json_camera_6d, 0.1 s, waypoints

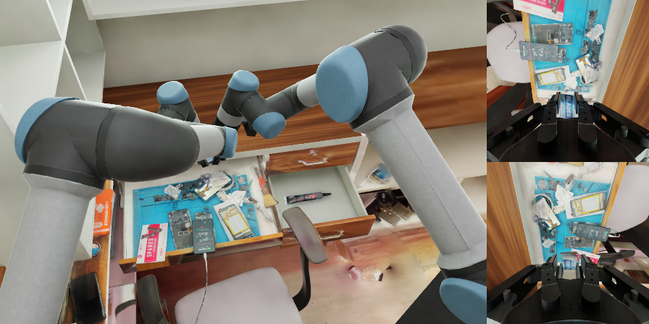R -91 -23 1268, -33 67 66, 26 74 -62, 42. L -127 -10 1267, 20 59 78, -27 -74 62, 24. Camera 1431, 0 -64 -77
{"right": {"position": [-0.091, -0.023, 1.268], "rotation": [0.908, 0.036, 0.418, 0.257, 0.740, -0.622], "gripper": 0.042}, "left": {"position": [-0.127, -0.010, 1.267], "rotation": [-0.942, 0.335, -0.005, -0.266, -0.738, 0.621], "gripper": 0.024}}

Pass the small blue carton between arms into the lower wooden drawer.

{"right": {"position": [-0.092, -0.020, 1.270], "rotation": [0.906, 0.036, 0.421, 0.260, 0.737, -0.623], "gripper": 0.042}, "left": {"position": [-0.127, -0.010, 1.267], "rotation": [-0.944, 0.330, -0.003, -0.261, -0.739, 0.621], "gripper": 0.000}}
